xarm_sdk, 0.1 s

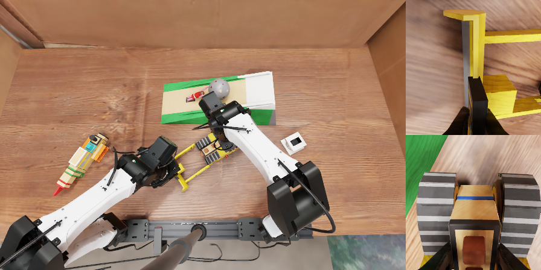R 300 -114 97, 12 -11 -99, -86 -51 -5, 31. L 189 69 69, 13 -27 -95, 53 -80 30, 11. Camera 53 -33 850, 33 0 -95, -1 -100 0
right.set_servo_cartesian([299.7, -114.4, 97.0, -177.2, -9.0, -59.7])
right.set_gripper_position(302)
left.set_servo_cartesian([189.0, 69.4, 68.6, 162.5, 2.4, 32.8])
left.set_gripper_position(104)

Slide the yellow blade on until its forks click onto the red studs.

right.set_servo_cartesian([292.2, -103.4, 91.9, -177.6, -4.5, -60.7])
right.set_gripper_position(0)
left.set_servo_cartesian([206.1, 40.2, 62.5, 160.7, 1.3, 29.7])
left.set_gripper_position(0)
